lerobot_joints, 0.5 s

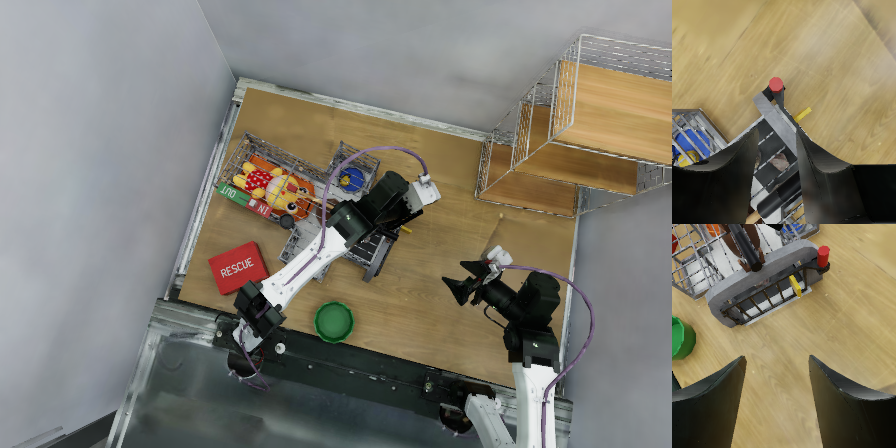R joints 4 68 59 -31 -45 -20, 299 -173 222, 50 74 -46, 77 -62 -17, 57. L joints -35 116 112 -40 15 13, 424 -23 205, 44 -61 -65, -80 -60 2, 33. Camera 172 93 1117, 19 4 -98, 23 -97 0
{"right_j1.pos": 4.4, "right_j2.pos": 67.9, "right_j3.pos": 58.9, "right_j4.pos": -31.0, "right_j5.pos": -44.5, "right_j6.pos": -19.8, "right_grip.pos": 70, "left_j1.pos": -34.7, "left_j2.pos": 115.5, "left_j3.pos": 112.2, "left_j4.pos": -39.6, "left_j5.pos": 15.0, "left_j6.pos": 12.6, "left_grip.pos": 41}

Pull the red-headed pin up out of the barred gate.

{"right_j1.pos": 2.3, "right_j2.pos": 84.5, "right_j3.pos": 71.6, "right_j4.pos": -48.7, "right_j5.pos": -50.6, "right_j6.pos": -50.9, "right_grip.pos": 59, "left_j1.pos": -35.0, "left_j2.pos": 123.1, "left_j3.pos": 113.9, "left_j4.pos": -33.4, "left_j5.pos": 15.7, "left_j6.pos": 14.4, "left_grip.pos": 40}
